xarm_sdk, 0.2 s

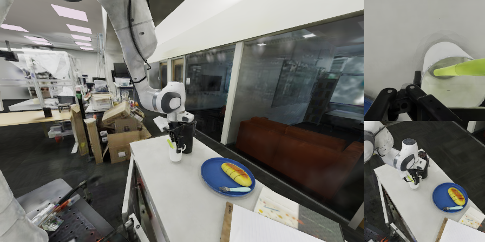R 563 -46 81, 2 0 -100, 58 82 1, 73. Camera 57 -365 446, 82 47 -32, 51 -86 4
arm.set_servo_cartesian([563.4, -46.5, 80.8, 179.5, 0.8, 144.8])
arm.set_gripper_position(698)

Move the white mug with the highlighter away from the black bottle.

arm.set_servo_cartesian([559.1, -6.5, 118.6, 180.0, -0.1, 144.9])
arm.set_gripper_position(309)
